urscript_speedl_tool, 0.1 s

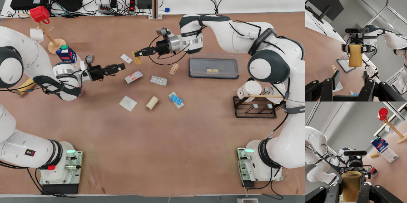R -98 812 581, -96 0 -27, -19 72 67, 36. L -173 848 528, 96 1 28, 20 -72 -66, 55. Camera 1038, -2 93 36, 100 2 0

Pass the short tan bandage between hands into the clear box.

speedl(in_tool([-0.044, -0.004, -0.120, -0.09, -0.29, -0.06]), a=5) # right
rq_move(255) # right
speedl(in_tool([-0.015, -0.019, -0.117, 0.19, -0.18, 0.00]), a=5) # left
rq_move(98) # left
